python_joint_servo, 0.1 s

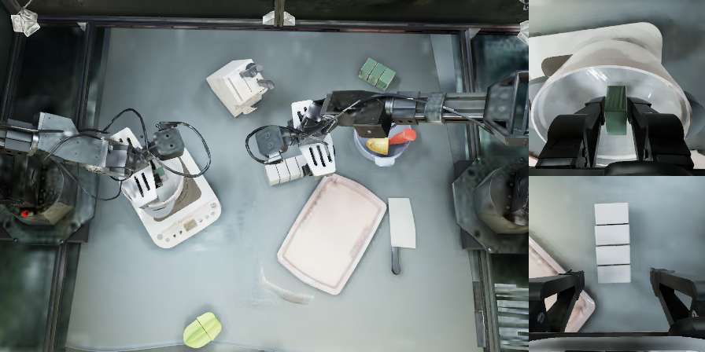R joints -15 14 16 8 49 -35, 82 -53 66, -6 19 -98, 96 28 0, 63. L joints 3 -21 61 11 34 -31, 35 242 62, 11 -27 -96, 90 43 -2, 19. Camera -262 26 1064, 29 0 -96, 2 -100 1
right.servo_j([-0.257, 0.249, 0.283, 0.145, 0.857, -0.606])
right.gripper.move(0.063)
left.servo_j([0.053, -0.375, 1.072, 0.189, 0.599, -0.546])
left.gripper.move(0.019)

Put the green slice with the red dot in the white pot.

right.servo_j([-0.248, 0.251, 0.272, 0.150, 0.855, -0.603])
left.servo_j([0.050, -0.351, 1.082, 0.189, 0.599, -0.540])
left.gripper.move(0.008)
